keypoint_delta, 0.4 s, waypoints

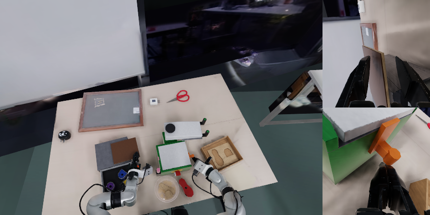R 184 1032 274, -56 44 70, 57 -41 71, 0. L -121 994 276, 4 40 92, -2 92 -39, 35. Camera 1067, 1 87 50, 100 -1 0

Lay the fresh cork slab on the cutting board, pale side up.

R497494502496496499495496499 L501497502502478510501515494
